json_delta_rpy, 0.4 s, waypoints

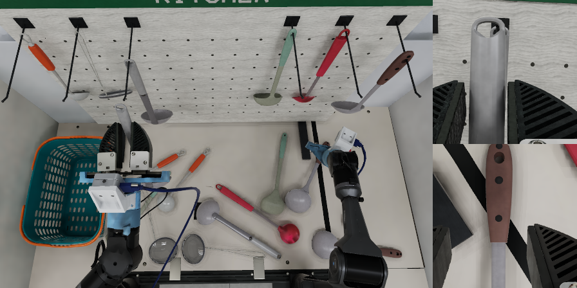R 411 -386 106, 35 -22 -91, -54 -84 -1, 46. L 355 168 512, 98 -1 20, -2 -100 4, 24. Camera 148 4 1021, 32 -2 -95, -2 -100 1

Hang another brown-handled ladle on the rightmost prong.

{"right": {"position": {"x": 3.7, "y": -6.1, "z": -0.1}, "rotation": {"roll": -0.9, "pitch": -0.6, "yaw": -0.6}, "grip": 0.49}, "left": {"position": {"x": -0.3, "y": -3.0, "z": 6.9}, "rotation": {"roll": 1.9, "pitch": -1.1, "yaw": 0.0}, "grip": 0.00}}
